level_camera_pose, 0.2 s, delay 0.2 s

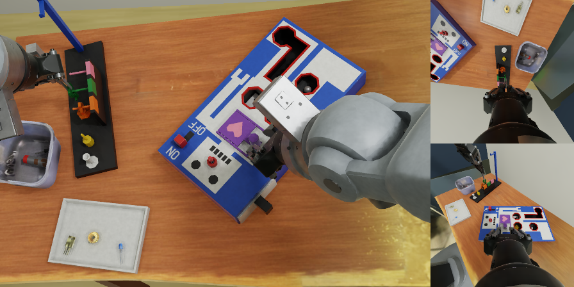R -93 782 319, -41 82 39, 69 0 73, 29. L -389 742 433, -7 91 42, -99 0 -17, 14. Camera 850, -18 91 37, 98 19 0
R477695330459582539569500573029 L403685358493591542401500483014

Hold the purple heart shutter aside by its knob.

R476697331459582539569500573030 L404685359493591542402501483008
